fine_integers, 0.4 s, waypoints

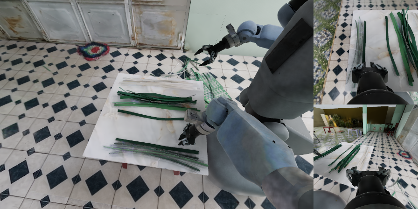R 302 -335 142, 79 21 -57, 27 -96 1, 103. L 376 164 45, 34 0 -94, -3 -100 -1, 23. Camera 448 457 722, 7 -59 -80, -99 -13 0
30164,-33536,14173,-26606,-3687,-13942,10340,37590,16385,4547,-30925,421,-5455,2342

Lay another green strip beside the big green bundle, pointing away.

30164,-33536,14173,-26606,-3687,-13941,10340,36892,18716,4747,-30958,493,-5428,2399
